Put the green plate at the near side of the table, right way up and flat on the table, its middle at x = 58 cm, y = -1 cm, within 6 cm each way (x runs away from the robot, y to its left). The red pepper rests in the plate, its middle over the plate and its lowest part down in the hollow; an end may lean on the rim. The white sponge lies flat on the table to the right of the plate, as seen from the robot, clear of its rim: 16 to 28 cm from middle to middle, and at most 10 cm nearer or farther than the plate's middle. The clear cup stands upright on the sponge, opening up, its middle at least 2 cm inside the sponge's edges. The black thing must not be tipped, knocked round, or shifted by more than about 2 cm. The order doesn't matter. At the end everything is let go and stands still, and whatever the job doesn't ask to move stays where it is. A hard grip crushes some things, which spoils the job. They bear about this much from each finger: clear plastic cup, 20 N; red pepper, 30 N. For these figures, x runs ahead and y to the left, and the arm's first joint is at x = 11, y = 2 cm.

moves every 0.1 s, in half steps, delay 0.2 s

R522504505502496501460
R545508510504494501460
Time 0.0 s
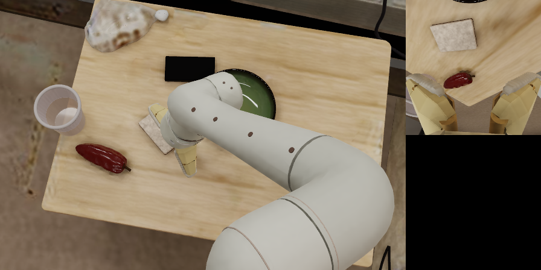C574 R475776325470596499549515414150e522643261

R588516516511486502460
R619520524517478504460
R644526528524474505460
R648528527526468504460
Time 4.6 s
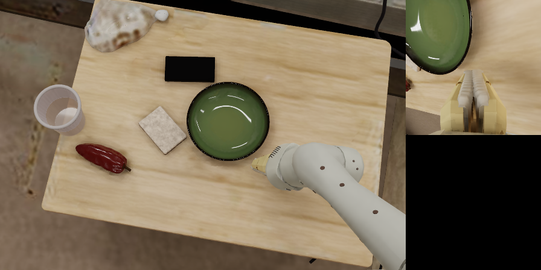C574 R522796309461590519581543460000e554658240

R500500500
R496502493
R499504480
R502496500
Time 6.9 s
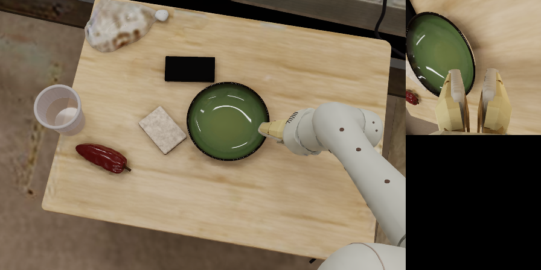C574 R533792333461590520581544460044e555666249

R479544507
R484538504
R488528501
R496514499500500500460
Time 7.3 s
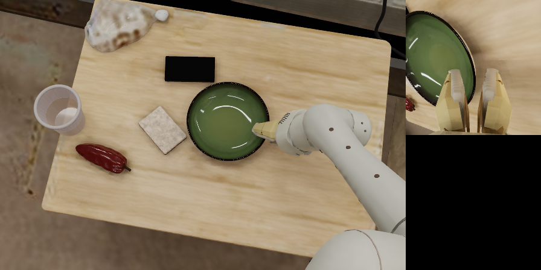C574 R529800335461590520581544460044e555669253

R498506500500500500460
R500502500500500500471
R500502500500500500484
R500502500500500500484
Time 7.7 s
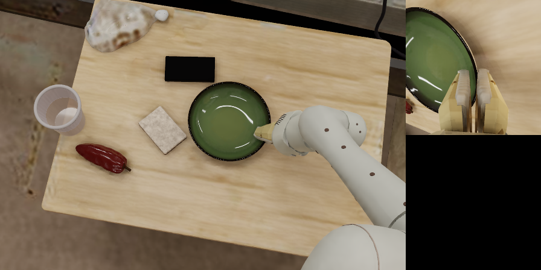C574 R529801335461590520581544460017e555670254

R500502500500500500484
R500502500
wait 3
R499490496
R499478494
R501480496
R502488500
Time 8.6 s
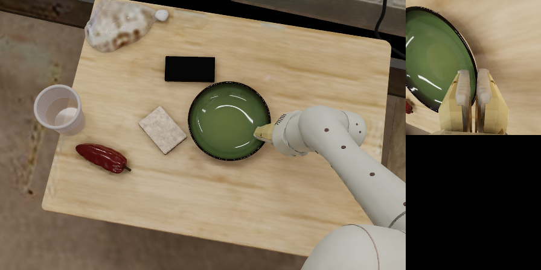C574 R529800334461590520581544460016e555670254

R500494500
R500494500
R500494500
R500494500
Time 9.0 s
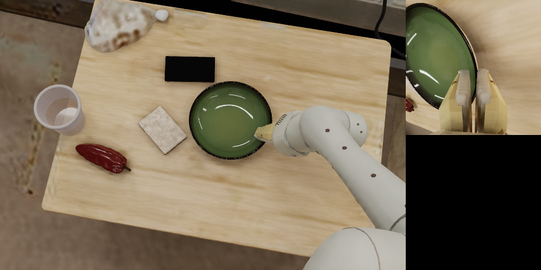C574 R529799334461590520581544460015e555669253

R500496500
hold
hold
hold
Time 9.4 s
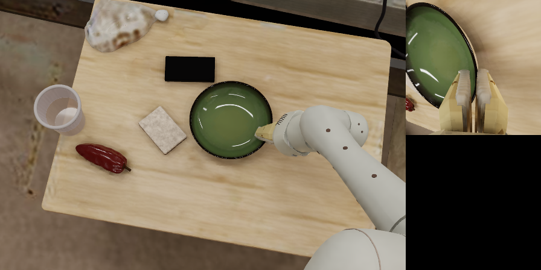C574 R529799334461590520581544460015e556669251

R498492500504500509490
R498484500510500518490
R504484499512502524490
R505484497512502526490
R504484499512502524490
R504484499509504522490
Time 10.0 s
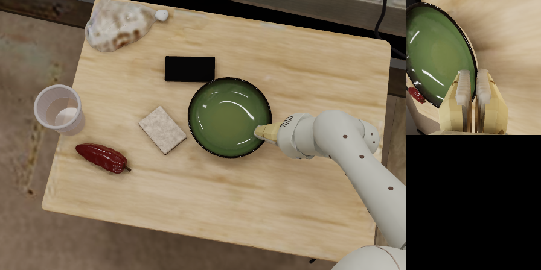C574 R528795334448581526573559465015e562674245

R502492500505502513490
R504500499
hold
hold
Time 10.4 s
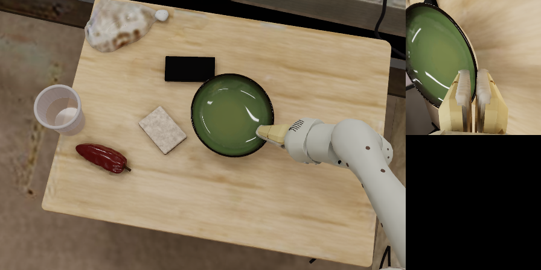C574 R528792334440574530567567467015e567679239

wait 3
R495502479499500496490
R488504456499500494490
R477502421493500487490
R472502398489500480490
R469504386491498478490
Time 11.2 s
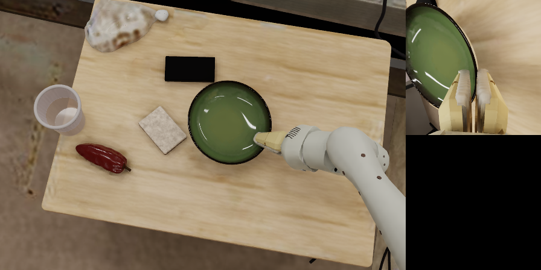C574 R525794326444578529569563465015e565673236

R471508386491498478490
R476518407492500483490
R482524432495498489490
R491528463
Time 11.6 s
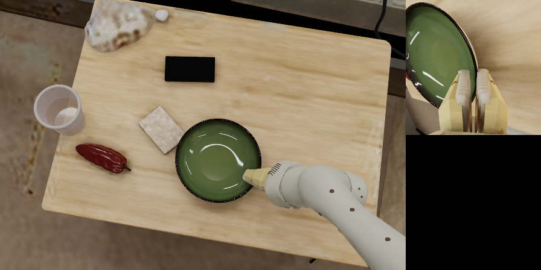C574 R520796304455586523577550461015e559661232

R497526486
R500518498
R501510498
R501504498
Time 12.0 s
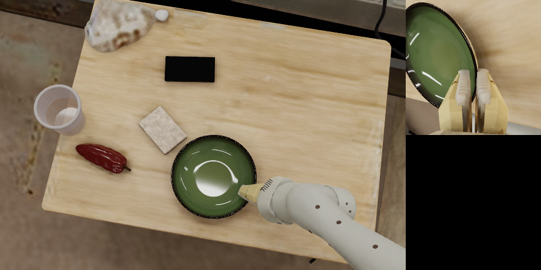C574 R518800300457587522579548461015e558659233

R501504498
R501504498
R501504498
R501504498
R501502498
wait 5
R501502498500500500526
R501502498500500500526
R500498500500500500520
R499494504
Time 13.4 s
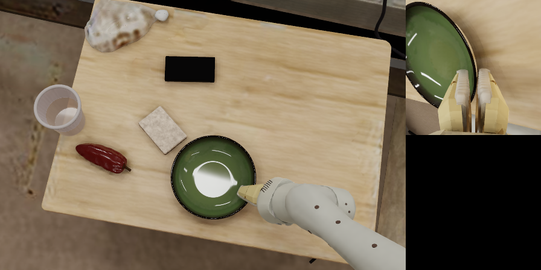C574 R518802299457588522579548461037e558659234

R499496504
R499498502
hold
R510478498
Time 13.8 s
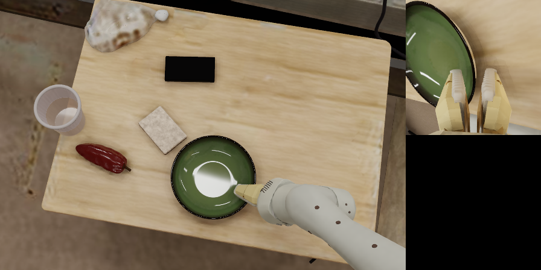C574 R518801299457588522579548461039e557658232

R519460493
R496436499505492495500
R463424507508482490500
R411442523513460478535
R377468537516446472535
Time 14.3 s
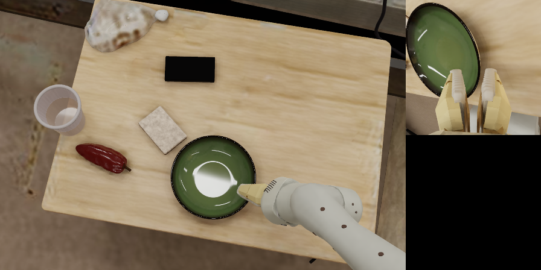C574 R517790299459589521582546467039e553652231

R354486542515432470522
R358494542515426466500
R358498542513422466500
R357498540509418467500
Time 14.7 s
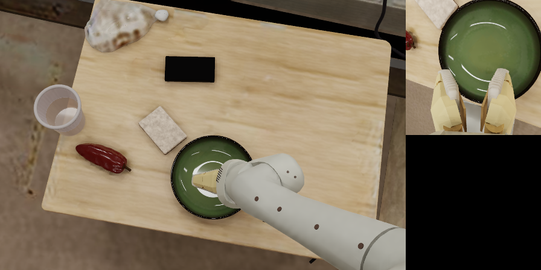C574 R493787306471594516596527510074e536643244

R360500541505418470500
R356498544503420470500
R355506540500424473500
R353512541497428478500
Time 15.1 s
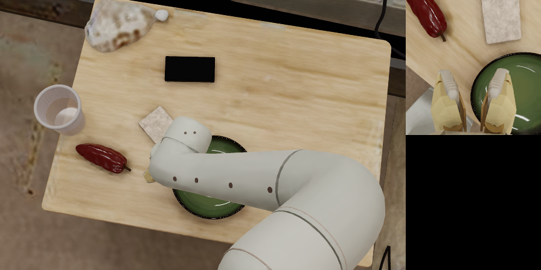C574 R467786314488599509578504563074e516644264

R367526537494442483500
R376534533495452487500
R418542519496470493500
R453544509497488497500
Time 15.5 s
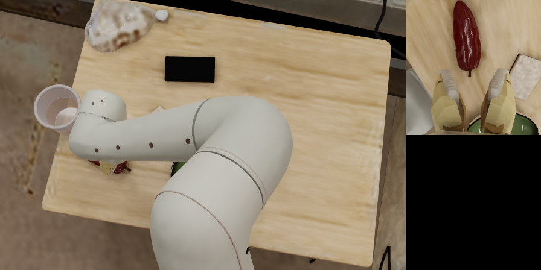C574 R441790322499600503543498590074e499651280

R489528505
R494512501
hold
hold
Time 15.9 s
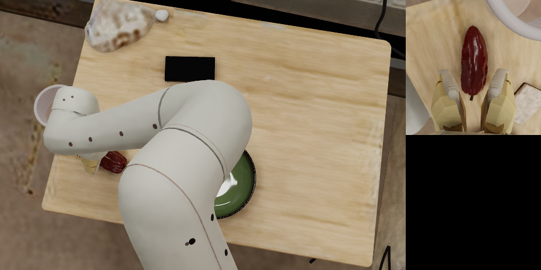C574 R435795323500600502539498592074e490656287

hold
R500518500
R500534498
R499546496
R501550494
R501540494
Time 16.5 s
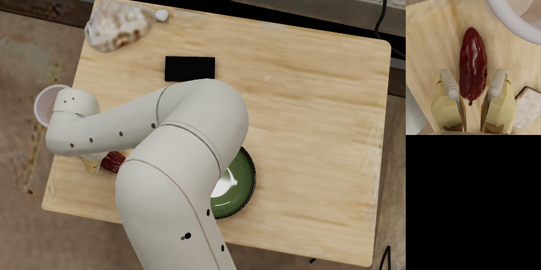C574 R435800324500600502539498592074e489658289

R501528496
R501514498500498500493
R500506498500498500493
R500502498500498500486
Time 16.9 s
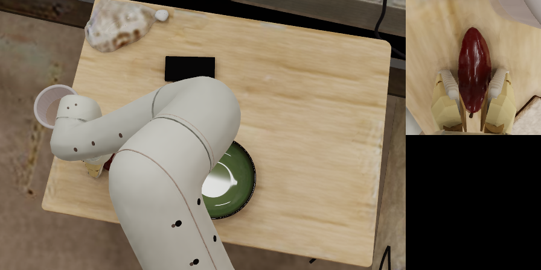C574 R435806323500600502538498592072e487661292

R500502498500500500486
R501502498500500500486
R501502498500500500486
R500500500500500500486
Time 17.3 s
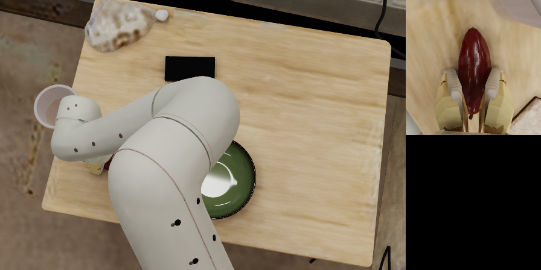C574 R435806323500600502538498592054e486662292

R500500500500500500486
R500500500500500500486
R500500500500500500486
R500500500500500500493
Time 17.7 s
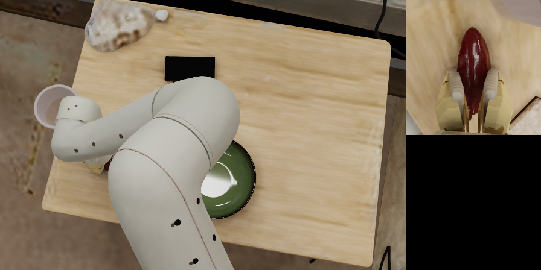C574 R435806323500600502538498592048e486662292

R500500500500500500493
R500500500500500500493
hold
hold
